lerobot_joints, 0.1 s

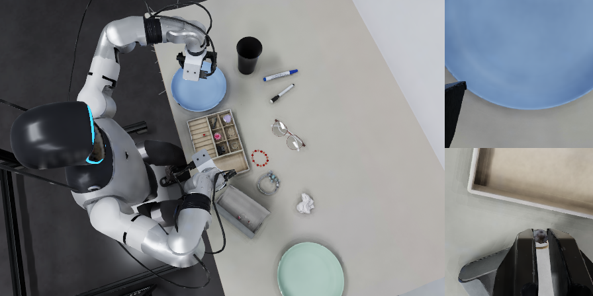R joints -101 -55 106 -23 45 39 36, 262 -84 65, 12 13 -98, 94 29 15, 8. L joints -94 77 -100 22 -16 -20 -81, 290 268 113, -1 1 -100, -91 41 1, 83. Camera 241 -213 913, 7 25 -97, 97 -26 0
{"right_j1.pos": -101.2, "right_j2.pos": -55.0, "right_j3.pos": 106.4, "right_j4.pos": -23.3, "right_j5.pos": 45.4, "right_j6.pos": 39.4, "right_j7.pos": 35.9, "right_grip.pos": 10, "left_j1.pos": -94.1, "left_j2.pos": 77.1, "left_j3.pos": -100.3, "left_j4.pos": 22.4, "left_j5.pos": -15.7, "left_j6.pos": -19.7, "left_j7.pos": -81.2, "left_grip.pos": 100}

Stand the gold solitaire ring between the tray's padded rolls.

{"right_j1.pos": -94.0, "right_j2.pos": -56.9, "right_j3.pos": 98.1, "right_j4.pos": -23.6, "right_j5.pos": 52.6, "right_j6.pos": 31.7, "right_j7.pos": 27.2, "right_grip.pos": 2, "left_j1.pos": -94.1, "left_j2.pos": 77.1, "left_j3.pos": -100.3, "left_j4.pos": 22.4, "left_j5.pos": -15.7, "left_j6.pos": -19.7, "left_j7.pos": -81.2, "left_grip.pos": 100}
